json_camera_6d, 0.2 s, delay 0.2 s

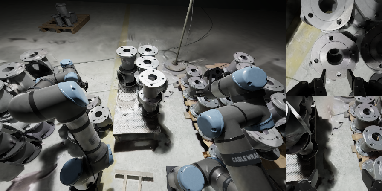R 318 5 642, -3 19 98, 100 5 2, 87. L -541 -26 1013, -3 64 77, -80 44 -40, 46. Camera 1112, 3 -64 -77
{"right": {"position": [0.318, 0.005, 0.642], "rotation": [0.048, -0.981, 0.189, 0.999, 0.052, 0.017], "gripper": 0.087}, "left": {"position": [-0.541, -0.026, 1.013], "rotation": [0.596, 0.626, -0.503, -0.803, 0.442, -0.401], "gripper": 0.046}}

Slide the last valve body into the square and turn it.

{"right": {"position": [0.318, 0.005, 0.642], "rotation": [0.048, -0.981, 0.189, 0.998, 0.052, 0.017], "gripper": 0.087}, "left": {"position": [-0.539, -0.080, 0.948], "rotation": [0.589, 0.629, -0.508, -0.808, 0.436, -0.397], "gripper": 0.087}}
